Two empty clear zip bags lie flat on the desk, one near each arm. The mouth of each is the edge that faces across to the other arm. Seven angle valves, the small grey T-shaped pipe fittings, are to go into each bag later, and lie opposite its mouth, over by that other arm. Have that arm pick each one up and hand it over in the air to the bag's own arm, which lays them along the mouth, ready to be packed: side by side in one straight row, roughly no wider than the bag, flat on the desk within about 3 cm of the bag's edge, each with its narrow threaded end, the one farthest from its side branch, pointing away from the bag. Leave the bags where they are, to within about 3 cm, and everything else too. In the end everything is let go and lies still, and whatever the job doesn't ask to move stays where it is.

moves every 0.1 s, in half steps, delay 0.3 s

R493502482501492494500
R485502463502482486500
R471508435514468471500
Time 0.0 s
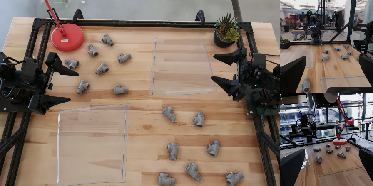C567 R559637331404495526525509596080 L453639316599500488488500401080

R463518414524458460500
R463526410536454446500
R468530419545456436500
R473534427551454433500
R475536432551452433500
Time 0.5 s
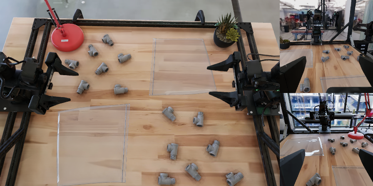C567 R553638317401514503502496600080 L453639316599500488488500401080

R477540438551450433500
R479540437550446434500
R480542439546444435500
R481544442544444434500
R481548437540444437500
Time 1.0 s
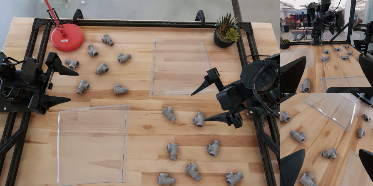C567 R547647301426566485456469584080 L453639316599500488488500401080

R482554436537442440500
R480558441527452453500
R480562446518462462500
R487552464509478478500
R493540480505488489500
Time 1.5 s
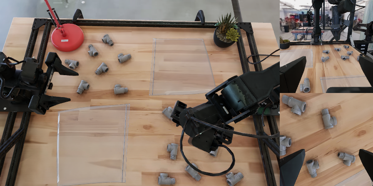C567 R541659284484599494407487536080 L453639316599500488488500401080

R497518492
R499508497
hold
hold
R486504496502500501493 L500500500500500504500
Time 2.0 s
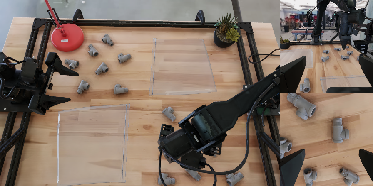C567 R539669277499600499402499521080 L453639316599500488488500401080

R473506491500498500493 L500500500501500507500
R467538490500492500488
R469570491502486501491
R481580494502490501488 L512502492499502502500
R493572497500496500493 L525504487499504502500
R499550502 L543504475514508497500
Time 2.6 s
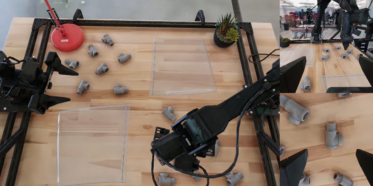C567 R534673275498600499402498518069 L453639316599503488488500401080

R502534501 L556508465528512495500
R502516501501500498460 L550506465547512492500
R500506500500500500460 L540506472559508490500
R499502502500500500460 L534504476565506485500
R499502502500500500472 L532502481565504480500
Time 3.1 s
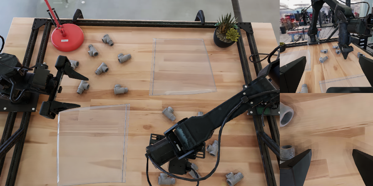C567 R532687275498600499401499515054 L462640310598504483482513402080

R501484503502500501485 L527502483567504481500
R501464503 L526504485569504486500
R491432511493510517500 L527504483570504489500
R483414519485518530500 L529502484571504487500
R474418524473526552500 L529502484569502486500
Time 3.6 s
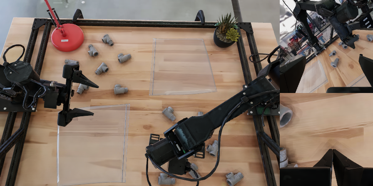C567 R532686275498600498401498515000 L469642305598504479481561423080

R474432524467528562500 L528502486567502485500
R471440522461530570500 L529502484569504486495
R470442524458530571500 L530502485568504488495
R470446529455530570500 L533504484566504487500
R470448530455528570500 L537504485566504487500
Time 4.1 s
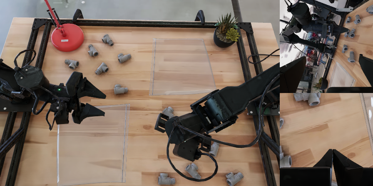C567 R528668279466593485410472533000 L476644300597507478487595473080

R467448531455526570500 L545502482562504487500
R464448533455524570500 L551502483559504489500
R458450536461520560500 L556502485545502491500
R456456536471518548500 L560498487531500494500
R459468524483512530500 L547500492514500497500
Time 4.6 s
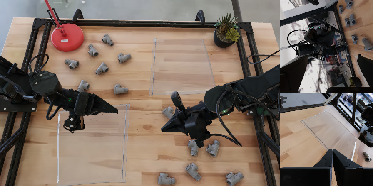C567 R520655285415546473450446568000 L485645296597510477497595531075

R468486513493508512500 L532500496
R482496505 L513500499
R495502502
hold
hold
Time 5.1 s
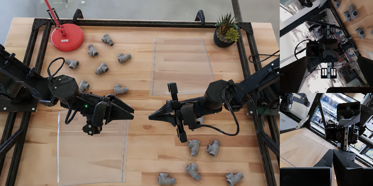C567 R509646292402508480479451584000 L497646294597511479502585552075

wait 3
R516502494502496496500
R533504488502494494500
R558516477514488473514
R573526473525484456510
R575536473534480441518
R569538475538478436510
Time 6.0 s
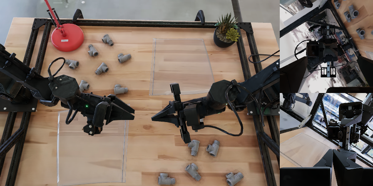C567 R512646291403510478477451584000 L497646294597511478502585552075

R564536477542476433518
R563542479543474431513
R560544482541472430519
R557546483541472430513
R560552482540470432519
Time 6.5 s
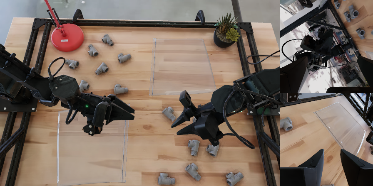C567 R531654284429565474435452559027 L497646294597511478502585552075

R560556482537468435513
R556562485530472445512
R549562486524476458506
R533550490514486478500
R516538494507492490500
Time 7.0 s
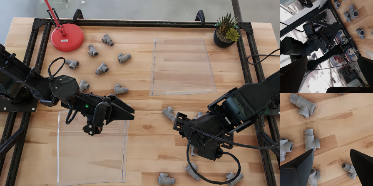C567 R544665281478597489406482529053 L497646294597511478502585552075

R505518498
R502506501
hold
hold
R502514501500504500500
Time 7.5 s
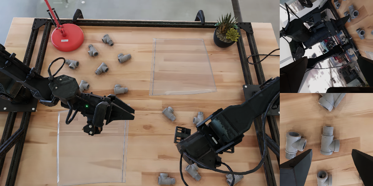C567 R551676278499600500401499516058 L497646294597511478502585552075

R502526501500510500500
R503544499498512499500
R500554500498512499500
R500544500
R500528500
R500512500500500500460
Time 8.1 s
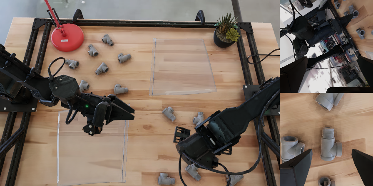C567 R551682278498600499402499522058 L497646294597511478502585552075

R500506500500500500460
R500502500500500500460
R500502500500500500466
R499482502501500498466
R498462504501500498466
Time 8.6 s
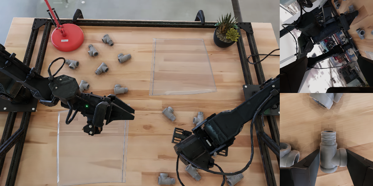C567 R551687279498600499403499524035 L497646294597511478502585552075

R477426508491510516490
R459406515483518530490
R444410519472524551490
R441424520466528564490
R439436521460530572490
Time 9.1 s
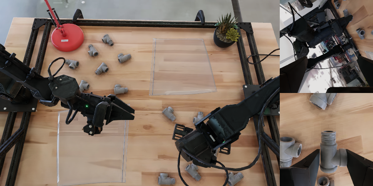C567 R549677280493600496404494527035 L497646294597511478502585552075

R439438520459528574490
R439444521459526576490
R438444523459526576490
R435448524459524574490
R432446527462522573490
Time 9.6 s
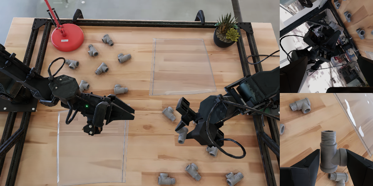C567 R534660284437574475429458556035 L497646294597511478502585552075

R430452526469518561490
R429458524475516548490
R443476517486510527490
R459486509494506513490
R481494503
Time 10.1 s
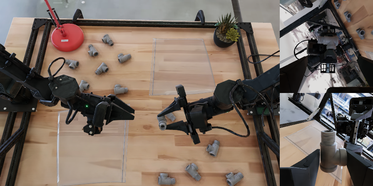C567 R518649290405520475468449580035 L497646294597511478502585552075

R494496499
hold
hold
hold
L515498491499494497500
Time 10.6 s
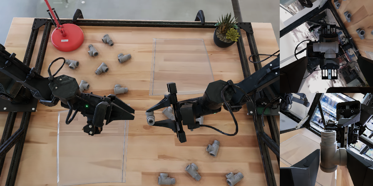C567 R509646292402507480479451585035 L497646294597511478502585552075

L530494485498490495500
L553490479499488493500
L564492482499486493500
L551496487500490496500
L534500493
L515502496500500500460
L505500498500500500460
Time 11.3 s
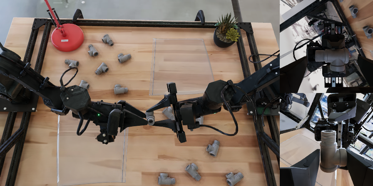C567 R509646292402507480479451585035 L508645290599507486501586552075

L501500498500500500460
L501500498500500500460
R500500500500500500525 L501500498500500500460
R499502502501500498525 L500500500500500500460
R517502505500500500522 L484504497500502500490
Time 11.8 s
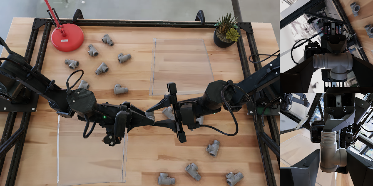C567 R509646292402507480479451585035 L511645289599506488501586552053

R537502509500500500505 L468504497
R554516521526498485500 L460520472493514517490
R558528527552496470500 L459532450483524534490
R549540528573488457500 L472538444475526552490
R539538526580480452500 L485536448472522564490
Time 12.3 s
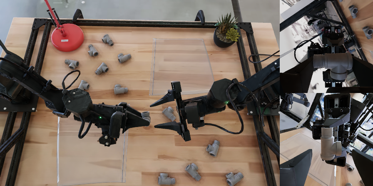C567 R513646293402508480478449584058 L507646288599508486500586551053

R529532523579470449500 L497530457471514572490
R526536520577464448500 L497528457472510575490
R523536518570456448500 L499528462473502578490
R520538519565450445500 L498532464476496581490
R518538519557444444500 L499534467482490583490
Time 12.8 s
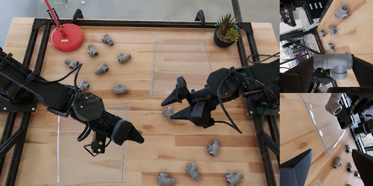C567 R524654300418555484443426535058 L502654276580549465462586534053

R519540517551440441500 L498534464483486584490
R519542517541436441500 L500538465488480584490
R517544516534434441500 L500540465493476582490
R515550515523442447500 L500548470499476569490
R512554512515450454500 L501550472500480555490
